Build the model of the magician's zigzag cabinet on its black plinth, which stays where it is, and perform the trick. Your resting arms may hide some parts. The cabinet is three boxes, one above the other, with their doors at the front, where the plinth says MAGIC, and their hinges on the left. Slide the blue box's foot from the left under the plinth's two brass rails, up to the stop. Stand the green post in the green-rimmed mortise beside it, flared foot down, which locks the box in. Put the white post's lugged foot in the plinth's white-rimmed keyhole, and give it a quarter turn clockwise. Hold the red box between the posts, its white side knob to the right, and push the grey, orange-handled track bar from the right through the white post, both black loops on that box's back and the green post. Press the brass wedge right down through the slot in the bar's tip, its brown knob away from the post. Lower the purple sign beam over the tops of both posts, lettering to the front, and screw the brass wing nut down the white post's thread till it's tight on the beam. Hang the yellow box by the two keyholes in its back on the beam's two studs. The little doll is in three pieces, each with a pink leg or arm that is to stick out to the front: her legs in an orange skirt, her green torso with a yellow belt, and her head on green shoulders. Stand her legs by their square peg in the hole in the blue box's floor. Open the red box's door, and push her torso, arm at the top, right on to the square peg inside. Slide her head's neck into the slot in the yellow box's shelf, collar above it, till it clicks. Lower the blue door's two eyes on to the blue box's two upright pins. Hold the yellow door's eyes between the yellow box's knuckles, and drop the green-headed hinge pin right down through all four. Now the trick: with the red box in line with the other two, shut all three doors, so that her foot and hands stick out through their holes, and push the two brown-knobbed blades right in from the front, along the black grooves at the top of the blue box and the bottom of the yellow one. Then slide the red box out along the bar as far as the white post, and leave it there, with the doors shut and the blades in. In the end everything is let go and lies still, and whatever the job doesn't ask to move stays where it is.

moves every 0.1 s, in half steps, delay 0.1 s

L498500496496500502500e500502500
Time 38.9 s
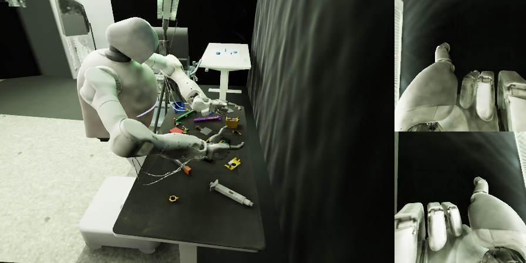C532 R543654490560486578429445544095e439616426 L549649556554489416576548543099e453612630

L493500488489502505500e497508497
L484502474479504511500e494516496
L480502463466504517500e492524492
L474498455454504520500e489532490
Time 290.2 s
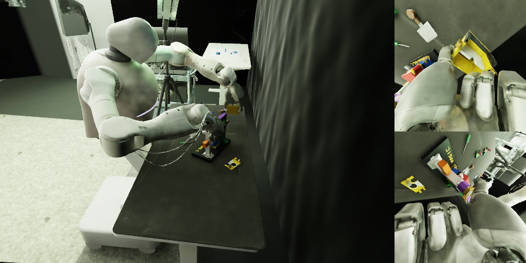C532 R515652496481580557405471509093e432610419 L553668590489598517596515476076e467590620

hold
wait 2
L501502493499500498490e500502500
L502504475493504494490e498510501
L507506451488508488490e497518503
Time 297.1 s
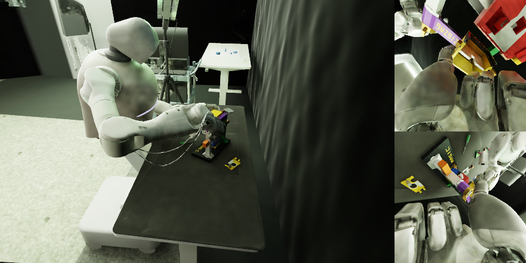C532 R515652496481580557405471509093e432610419 L522651533576515437565487575076e407654598

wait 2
L502500499
hold
L502502499
L502506499
L500508500
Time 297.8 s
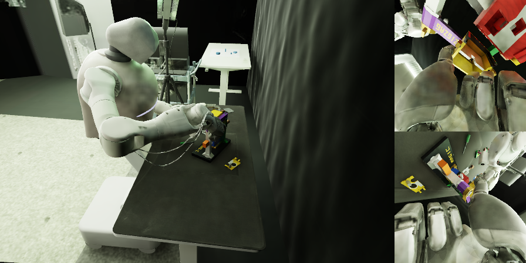C532 R515652496481580557405471509093e432610419 L522651533576515437565487575076e407654598

L500508500
L500510500
L500500500500500500490
L500500500
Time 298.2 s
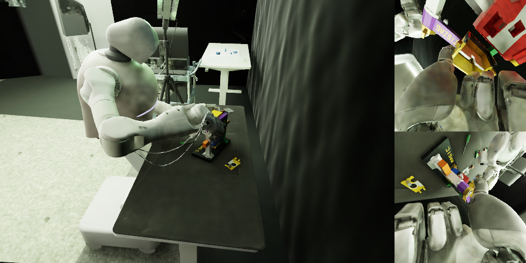C532 R515652496481580557405471509093e432610419 L522651533576514437565486575076e407654598

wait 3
L498502501
L498504501
L500508500
L500510500
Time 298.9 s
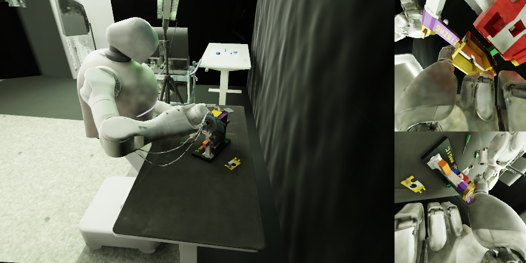C532 R515652496481580557405471509093e432610419 L522651533576514437565486575076e407654598

L500510500
L500500500500500500490
hold
hold
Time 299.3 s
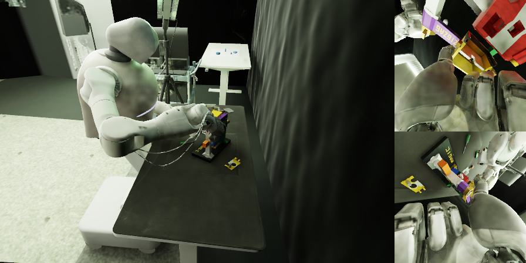C532 R515652496481580557405471509093e432610419 L522651533576513437565485575076e407654598

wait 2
L498502501
L498506501
L498508501
L500510500
L500512500e493502490
L500500500500500500490
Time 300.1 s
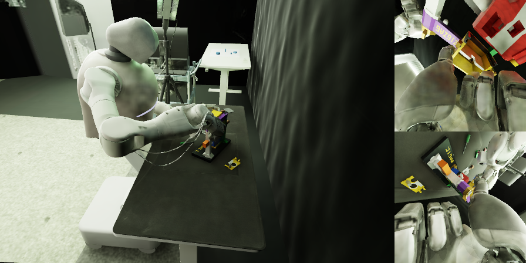C532 R515652496481580557405471509093e432610419 L522652533577512437564485575076e407654597

hold
hold
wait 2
L502498499499502507490
L504494500497506512490
